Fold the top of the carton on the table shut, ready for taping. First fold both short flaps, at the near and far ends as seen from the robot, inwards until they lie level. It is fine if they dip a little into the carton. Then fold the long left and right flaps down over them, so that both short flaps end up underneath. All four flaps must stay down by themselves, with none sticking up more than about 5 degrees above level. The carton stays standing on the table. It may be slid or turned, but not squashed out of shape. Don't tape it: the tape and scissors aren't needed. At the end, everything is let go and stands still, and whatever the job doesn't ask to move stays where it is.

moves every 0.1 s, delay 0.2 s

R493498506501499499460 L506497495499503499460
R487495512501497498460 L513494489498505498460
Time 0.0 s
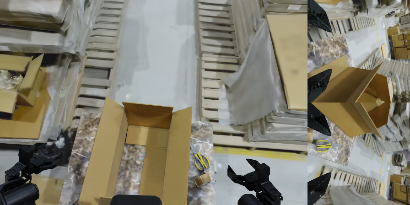C562 R601783325474558577595500532093e563775222 L384781341537556574589503454093e394769223

R472490525502494496460e510497501 L523488478497510496460
R463485535503493494460e514496505 L534483470495515494460
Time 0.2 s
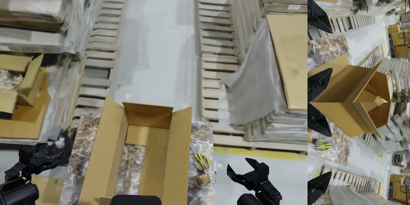C562 R599783326473558577594499534077e564775222 L386781339540556572587501451078e393769222

R455484537503490492460 L536480466494517494460
R453482540504490492460 L539478464495518494460
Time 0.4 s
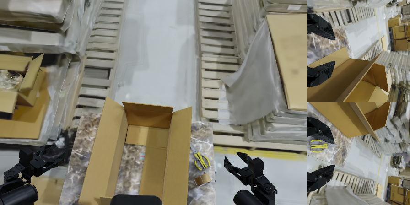C562 R592780334472558577593495537050e566774224 L394777332551556565581494442050e391767220

R452481542505490493463 L540480463495518494462
R452481543505490493476 L541482462494518494475
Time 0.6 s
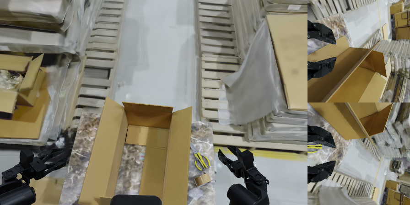C562 R583777341471557576590489543024e568774228 L402773325562556555572488431025e388765219

R453483543504490493490e515492532 L541485461494518494489e483483489
R453484543504490493500e515490535 L542488461494519493500e483482488
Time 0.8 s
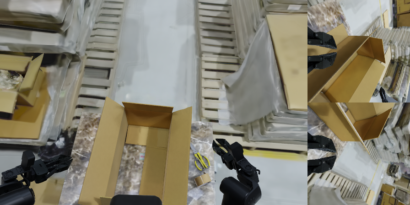C562 R574773350468556576586482549000e569773234 L411769317572554543561481423000e386763217

R454486542504490492500 L541494460493519494500
R452487543504490492500 L543496460493519494500
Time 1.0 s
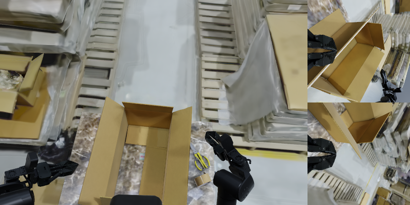C562 R562770361465556575580476555000e572771242 L423765306582551527545473415000e382759215

R452489544505490492500 L546498459494519493500
R452490544505490493500 L546500459494519493500e489486491
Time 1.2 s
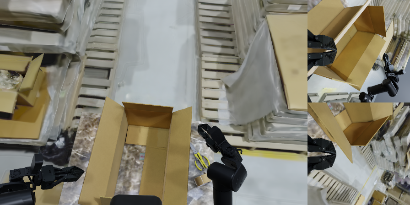C562 R555769367464556574576471558000e572770248 L429764300586549517535468412000e382758214

R452493543504490493500 L546501458493519492500e485483493
R451493544504491493500 L543503457493519494500
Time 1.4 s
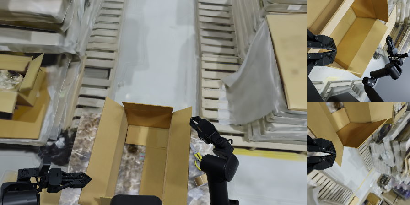C562 R546767376462556574570465562000e571768256 L439764292590543503520464409000e380756213

R453493542504491493500 L543502459494518493500
R454493540504491493500 L542501462494518493500
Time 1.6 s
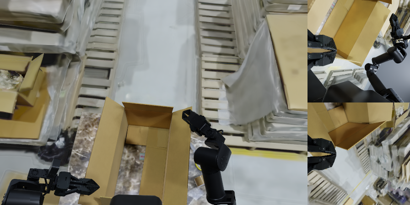C562 R534766387460556572562459567000e568764266 L450764281591538485503457410000e378754213

R468494530503494495500 L530500472495513495500e486490511
R477495520502496497500e499486520 L520499481497509497500e485488509
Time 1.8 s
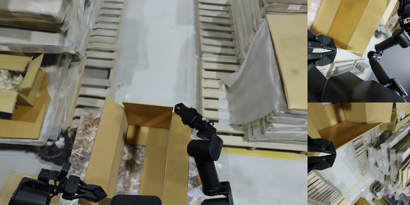C562 R527766393458556572557455569000e566762271 L457765275591534476493454411000e377753214

R490497511e504491510 L508501490498504499500
R499499504 L503500497
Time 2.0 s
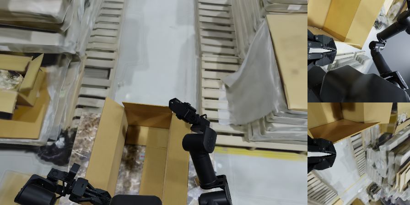C562 R522765397457556571554453570000e565760275 L461764271590531469486453413000e375752216

hold
hold
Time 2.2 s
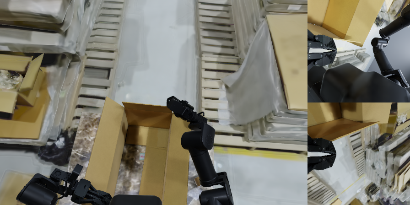C562 R521765398457556571554452570000e565759276 L462764271590530468485452413000e374751217

hold
R497508501 L503507500502501502500
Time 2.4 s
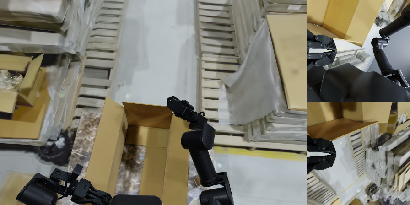C562 R521765398457556571554452570000e565759276 L462764270590530468485452414000e374751217

R493515501499499499500 L506515500503502503500
R486529497497498499500 L510526501505503505500
R483537496497498499500 L513534503507503507500
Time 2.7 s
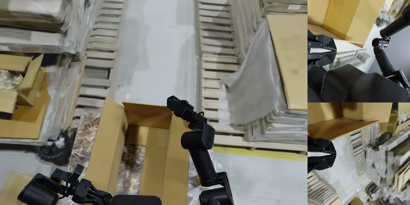C562 R521767399458556571553452570000e564759276 L463767271589533468485454412000e373751217

R485534478493498498500e504506490 L508529516510503510500
R488526461491497498500e512505487 L502522531513502513500
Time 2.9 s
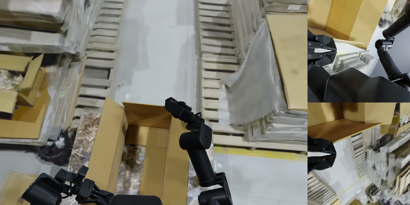C562 R517775397457559568552454572000e564760275 L466776273585542469487460409000e372750221

R491522459492497497500 L499524538515500514500
R492531461492497497500 L499527536515500514500
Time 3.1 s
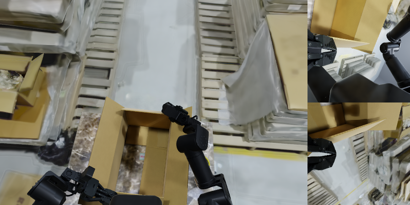C562 R515778391457563565550456575000e565761273 L466780278582550472489465407000e370750226

R490536467492497497500 L499532529514501514500e490490530
R492541472491497497500 L498535524515501514500
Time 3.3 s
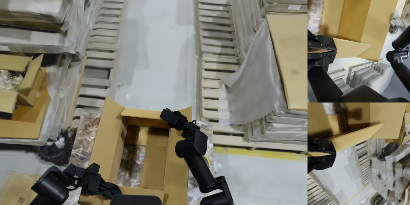C562 R513786382457568560547460579000e567763269 L466788288575563480494478403000e368748235

R493538481493498498500 L498533514511501511500
R497535487495499498500 L500529506506501507500
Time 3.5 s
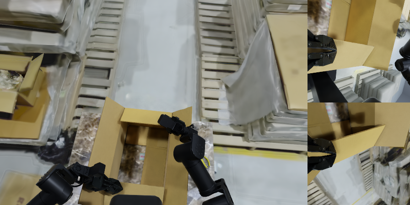C562 R511792378457571556545463581000e567764268 L465793292569571487495486401000e367747238

R498526492497499499500 L500522503502501503500
R498519495 L500517501
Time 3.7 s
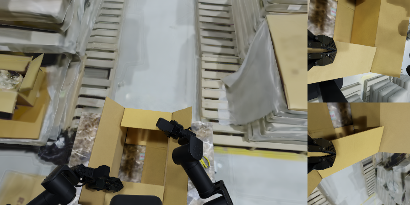C562 R511800376458574553544465583000e567765266 L465800294565575490495491401000e366746240

R503503495 L495501506500498500500
R508490493 L491487509500497499500
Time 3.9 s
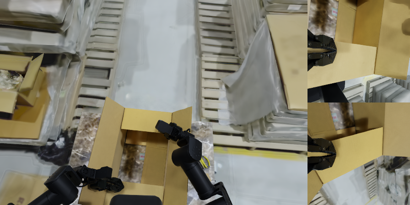C562 R511802375458574552543466583000e567766265 L465803294565575490495490401000e366747240

R518471492501500502500 L482469516501495499500
R525460489 L475458521501492499500
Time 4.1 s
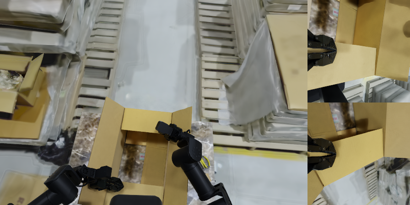C562 R512801374458575552543466584000e568765264 L464800295566574491497490401000e366746239

R535457486501500502500 L469455530502491499500
R538457483 L465456534501490498500
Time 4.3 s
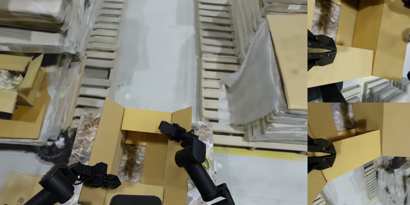C562 R517793371457574552544467584000e572764263 L459792299567574494502490401000e365744238

R546459481501500501500 L461458540501489498500
R547460478501499502500 L459459543502489498500
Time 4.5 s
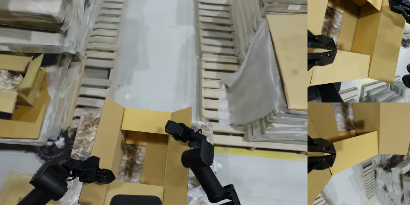C562 R524784367455573551543468584000e578762261 L452783305569573497508489401000e364743238

R552467478501500502500 L457464544502489498500
R553474478501500502500 L454468544502489498500
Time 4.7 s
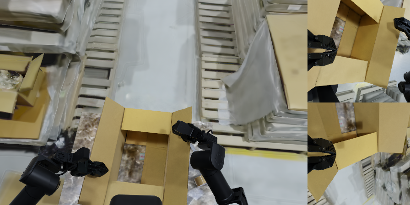C562 R532775363453572551543468585000e584759257 L444775313570571503515489402000e364742240

R549498482 L453487534501489497500
R547518487501501501500 L454504526501489497500
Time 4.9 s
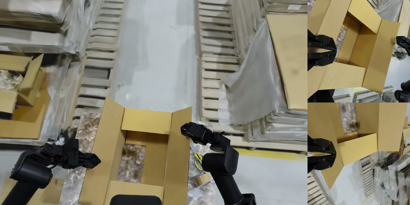C562 R542769358451570551542468585000e589758252 L435769321571570508522489403000e363741241

R528539492 L468530511499492498500
R513549496 L481545502500495499500
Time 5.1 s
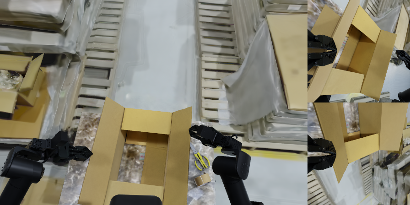C562 R551771356450569552542467584000e591758246 L426769327571569515529490405000e364742239

R497540497 L496541496499497499500
R492528497 L505530496
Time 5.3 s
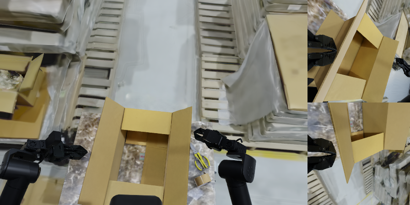C562 R554780356451569553543466584000e591760241 L422777329571568518532492406000e365745236

R493513499 L505513498
R497506499 L502505498
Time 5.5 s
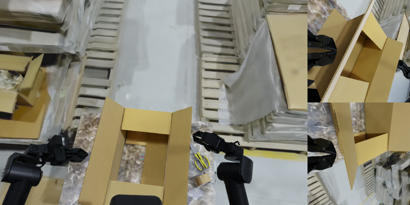C562 R553786356451569553543467584000e589761239 L422784328571568519534490406000e367747233

hold
hold
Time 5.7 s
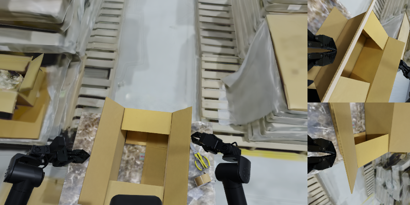C562 R553787356450570552543468584000e589761239 L423785328571568518534490406000e367747233

hold
R490495500 L509496499
R481489502 L519492498
R464478504 L536484496
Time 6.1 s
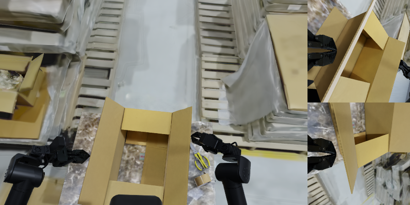C562 R551786356451570552544468584000e588762240 L425784327571568518534490407000e367747234

R453472506 L548479494
R442473507 L556480493
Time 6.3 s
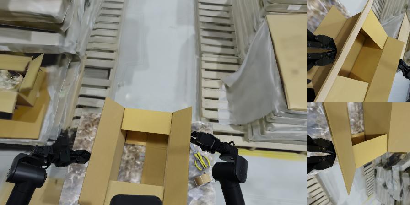C562 R544783356452570552545469584000e587762244 L433781326571568519535489407000e368748236

R439477508 L558483493
R436490508 L560495492
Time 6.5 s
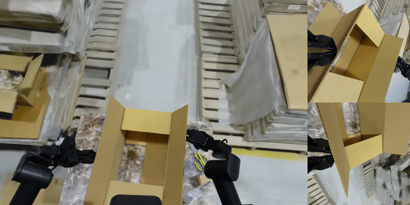C562 R536779357452570552545469584000e585762249 L441779325571568519535489407000e369750240

R435501508 L560505493
R441518506 L555519491
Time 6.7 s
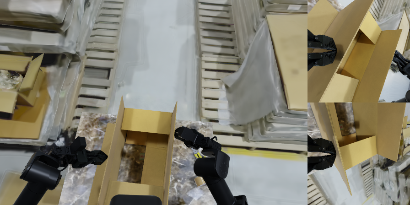C562 R521778360452570553544468584000e579763257 L455778324570568519535490407000e373754247

R448529505 L549528492
R459538502 L539536492
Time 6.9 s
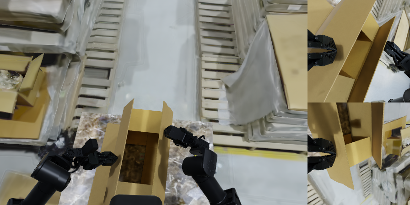C562 R512780361451569553544467584000e574765259 L464781323571568520535491407000e377757250

R465541500 L532539493
R479538499 L519536494
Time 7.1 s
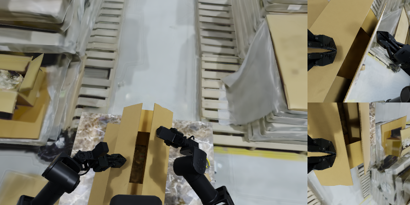C562 R502789363451569553544467584000e567768259 L473790322571568520534491406000e381762250

R488531498 L510530494
R496521498 L503521497
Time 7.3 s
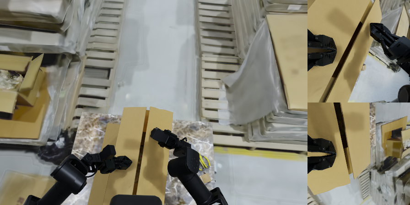C562 R498796363451569553543467584000e565770258 L477797321571568519534491406000e382763249

R498515497 L501514497
R499508498 L500507499
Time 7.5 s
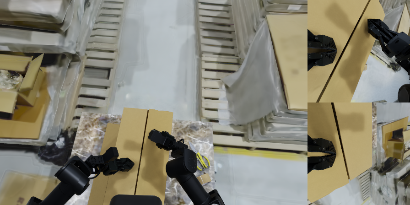C562 R498799363451569552543467584000e564770257 L477800321571568518533490406000e383763248

R501505498 L499505499
R501505498 L498505499
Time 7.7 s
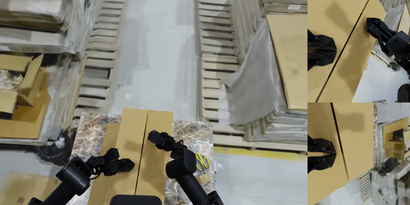C562 R497800363450569553543467584000e564771256 L478800321572567519533491406000e383763247

R501505498 L498505499
R501505498 L498505499
